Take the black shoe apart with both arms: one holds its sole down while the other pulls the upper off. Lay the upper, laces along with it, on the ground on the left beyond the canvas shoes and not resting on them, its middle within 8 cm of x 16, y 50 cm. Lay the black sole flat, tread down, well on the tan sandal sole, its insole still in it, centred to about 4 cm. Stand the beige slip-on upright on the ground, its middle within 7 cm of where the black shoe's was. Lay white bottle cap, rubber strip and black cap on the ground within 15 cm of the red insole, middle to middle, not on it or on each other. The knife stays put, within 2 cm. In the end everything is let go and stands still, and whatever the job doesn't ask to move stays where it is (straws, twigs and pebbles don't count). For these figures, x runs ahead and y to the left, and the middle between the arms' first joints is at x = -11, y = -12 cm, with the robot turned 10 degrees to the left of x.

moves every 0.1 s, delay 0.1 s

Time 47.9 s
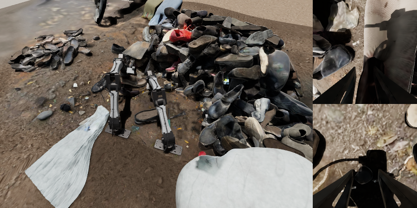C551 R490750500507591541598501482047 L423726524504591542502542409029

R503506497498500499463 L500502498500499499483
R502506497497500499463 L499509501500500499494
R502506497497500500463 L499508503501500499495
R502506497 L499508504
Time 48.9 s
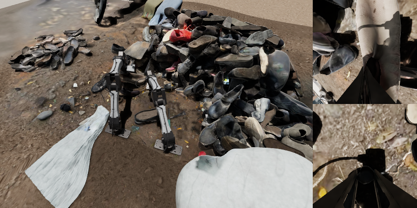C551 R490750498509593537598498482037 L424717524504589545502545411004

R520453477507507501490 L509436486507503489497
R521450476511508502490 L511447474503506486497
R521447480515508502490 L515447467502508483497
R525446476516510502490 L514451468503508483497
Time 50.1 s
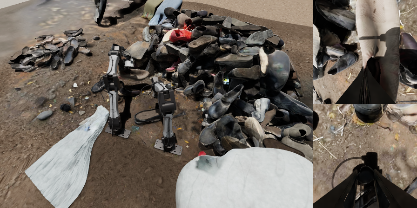C551 R508733458519592535594494466037 L430702514523588540503541409003

R503479512508503502490 L497494497
R500480510507501503490 L498492498
R497482509505499503490 L499492499
R497482509505500503490 L499491499
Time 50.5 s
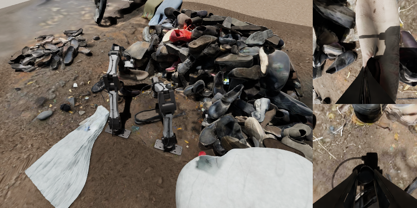C551 R508734457519592535594494466037 L429703513521590539503539408003

R497482509505500503490 L500491499503501499497
R497482509506500503490 L500491499503501499497
R497482509506500503490 L500491499503501499497
R498482509505500503490 L500491500503501499497
R497482509505500503490 L500490500503501499497
R497482509505500503490 L501490500503501499497
R497482509505500503490 L501490500503501499497
R497482509505500503490 L500489500503500499497
R497482509505500503490 L500489500503500498497
R498482509505500503490 L500489500503500499497
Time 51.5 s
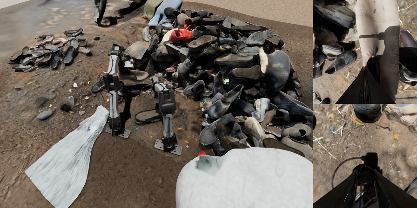C551 R508733458519592536594494466037 L429703513521590538503539408003

R498484507505500503490 L501489501504501499497
R499489503503500502490 L501489501504501499497
R499491502502500502490 L500489501504501499497
R499492502502500502490 L500489501504501499497
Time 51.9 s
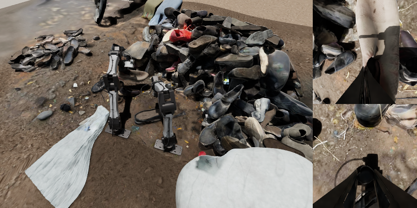C551 R508731459518591538594496465037 L429704513521590538503538408003

R499492502502500502490 L501489501504500498497
R499491502502500502490 L501489501504500498498
R499491502502500502490 L501488501504501499498
R499491502502500502490 L500486502505501499498
R499492501502500502490 L500485502505501499498
R499492501502500502490 L500485502505500498498
R499492501 L501485502505500498498
R499492501 L501485502505500499498
R499493501 L501485502505501499498
R499493501 L500485502505501499498
R499493501 L500485502505500499498
R500493501 L501485502505500499498
R499493501 L500485502505500499498
R500494501 L500485502505501499498
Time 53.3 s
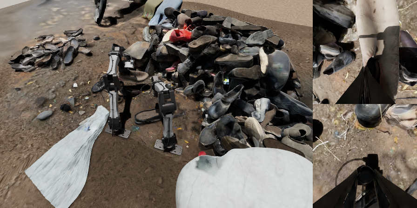C551 R507731459518591538594496466037 L429704513521590537503537407003

R500495501 L500485502505501499498
R500496501 L500485502505501499498
R500496501 L500485502505500498498
R500495501 L501485502505500498498
R500496500 L501486502505500498498
R500496500 L501486502505501499498
R500496500 L500486502505501499498
R501496500 L500485502505500499498
R501496500 L501485502505500498498
R500496500 L501486502505500498498
R500496500 L500486502505500499498
R510493493503504501490 L515488498503503496498
R520490486505508500490 L529489493500505494498
R532490467504512500490 L544491488498508493498
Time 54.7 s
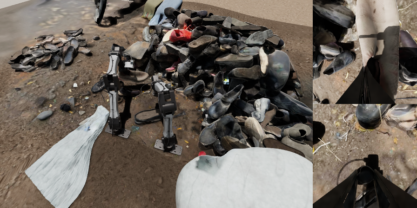C551 R508729459517590540594497465037 L430704512521590537502537407003

R540495454502515499490 L559493482495511492498
R548499439499518498490 L567496479493513491498
R553501429497520496490 L568501478492512490498
R556501422497522496490 L564509476489511490498
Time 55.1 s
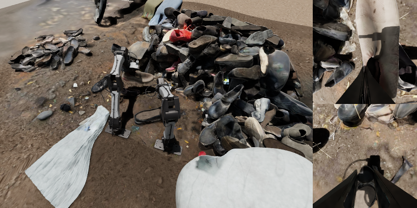C551 R519724444521589540588501452037 L445704508527591531491534406003

R555501419497523496490 L562513475488510491498
R551501418497526496490 L562518479489509491498
R548502417496528496490 L564520482491508491498
R543504414495530496490 L563521481492507491498
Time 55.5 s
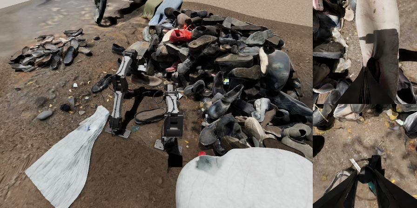C551 R536720421531588537574503433037 L464709502533592518480526406003

R541506411494533496490 L562524479491507491498
R536506408494535496490 L560526479491507491498
R533506406494537497490 L560524481492506491498
R525508413493534500490 L561521482493506490498
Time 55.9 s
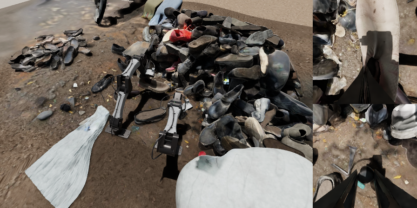C551 R549716396544585528547505412037 L481717495537593507471519406003

R519511421493529502490 L563519482494506490498
R514513434493523503490 L559522475490506492498
R511515445494519503490 L554523470487506493498
R510516457496514502490 L548525478489504493498
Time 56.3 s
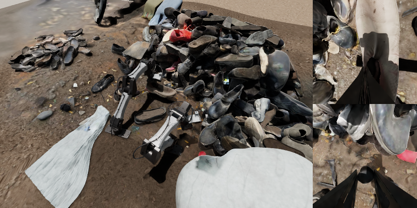C551 R558714372554583512510508401037 L498726489539592499463515408003

R512515465499511500490 L541525485493502492498
R510518469499508499490 L532517491497499493498
R512518472500507498490 L527511496500498492498
R512520474500505497490 L522507500502498492498
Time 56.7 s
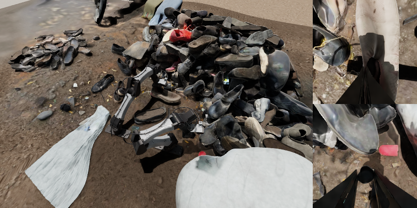C551 R560717356555583498486507401037 L508737484539592491459509409003

R514521474501505497490 L518505501502498492498
R515523475501504496490 L515494502503498492498
R517525476500503495490 L512488502503498494498
R520533483500499496490 L509487502503498496498
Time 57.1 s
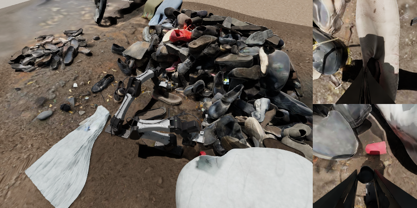C551 R561724344553584488469507405037 L511743483542590490460509409003

R522541488501497497490 L508488502503498496498
R523543495501495497490 L504491502502499498528
R523542498500495496490 L500494501501499500528
R521534500499495495490 L500494501500499500523
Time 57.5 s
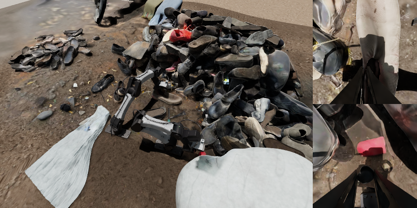C551 R563737339551585488465507407037 L511743483542590491460510409020

R518527500499496494490 L500494501500499500505
R516515500499496494490 L495482502
R513509501500496495490 L487473499499499499500
R510504502500497496490 L480464497
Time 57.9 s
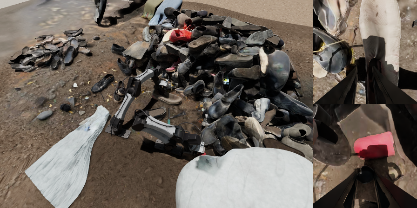C551 R566744339552584488466507406037 L512740485544590493460512409034

R507505502500497497490 L474457495
R504504502500498498514 L466450493498500499500
R503501501500499499506 L461448488497501499500
R503502501500499499510 L463453484497501499500
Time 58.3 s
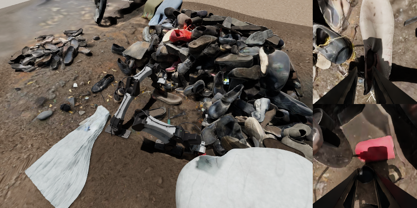C551 R567744339554583488467507406042 L505733486542590492461510408034

R503502501 L469459482497502499500
R503502501 L480472482496502499500
R503502501 L489482484496502499500
R503502501 L494489487496502499500
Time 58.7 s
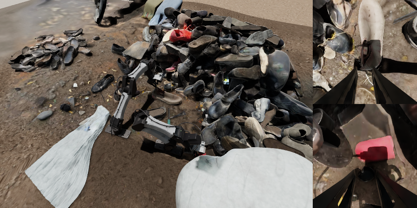C551 R567744339554583488467507406047 L498724485542590493462511408034

R503502501 L496489489497501499500
R503502501 L498490493499501499500
R503502501 L501491496
R503502501 L501491496
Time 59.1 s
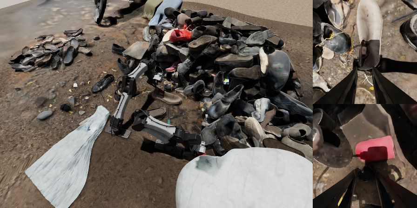C551 R567744339554583488467507406047 L497723484542591492461510408034

R503502501 L500492496
R503502501 L498498494
R502502500 L498499493
R502502500 L498499493
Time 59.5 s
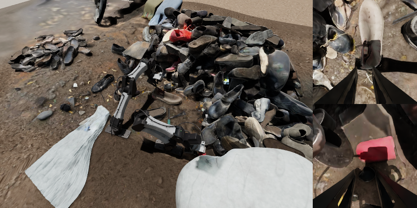C551 R567743339555583488468507406047 L498722485543590494461512409034

R501503500 L498499493
R500503500 L498499493
R500504500 L498499493
R499504500 L498499493
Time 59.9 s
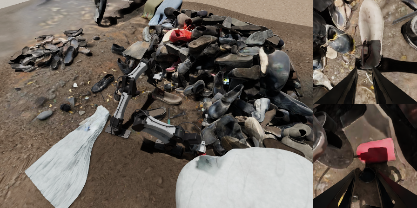C551 R567743339555582488468507406047 L498722485543590494461512409034

R499504500 L499499494
R499504500 L500499496
R499504500 L500499497
R499504500 L501499497
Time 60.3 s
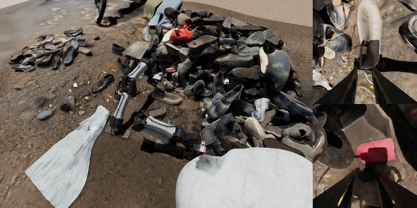C551 R568743339556582488468507406047 L497722484542590493461511409034

R499504500 L501499497
R499504500 L501500497
R499504500 L500499497
R499504500 L500500498
R499503500 L501500498
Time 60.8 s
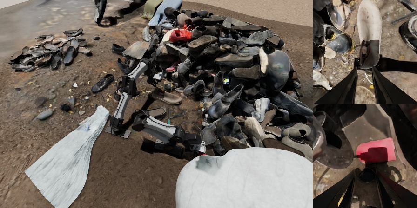C551 R568744339555582488468507406047 L497721484542590493461510409034

L501499497
L501499497
L501500497
L501500498
R496489501 L496497499500497497500
R493477501499501500500 L492494501501493495500
R488459504 L485490498501489494500
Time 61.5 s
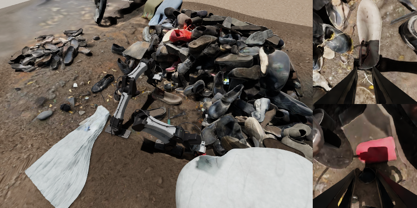C551 R567744339555583488468507406047 L497723483541591491461508408034

R485444507 L481477503504485492500
R481445514499496505500 L472469503507479490505
R475455520499492512500 L466469502507474489505
R472472530498486518505 L456471498506468489507
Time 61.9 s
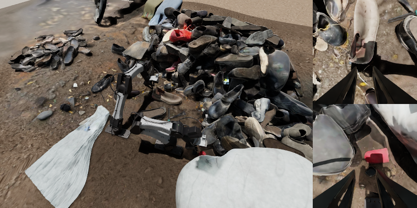C551 R567726343560579490473509404047 L488723479543590494474506404037

R472482534496482520505 L451472500506464488500
R473489535495482520505 L441473500506459489506
R476491532493484518500 L434474500506455490500
R478493531492487517500 L430474499506452490507
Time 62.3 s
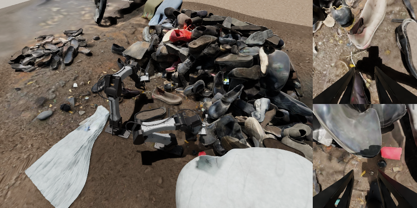C551 R563720358548588504499506400053 L468718473547587510510506401046

R480494531491490515500 L428475497506451491505
R480498535489493516500 L426478497507451492506
R481500540488496516500 L424481496506451492500
R479503548487498518500 L423485496507452493505
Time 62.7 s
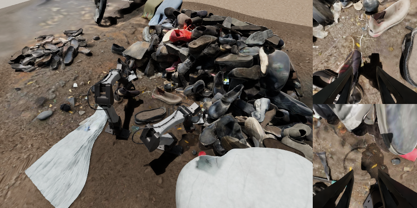C551 R558720375531595507520501402053 L445713468543583534555505417054

R476505553488499520500 L422488495508452494500
R477506556488499518500 L421491495509452495500
R477507556489499518500 L420493496510452496500
R483509557493499513500 L418495498512452498500
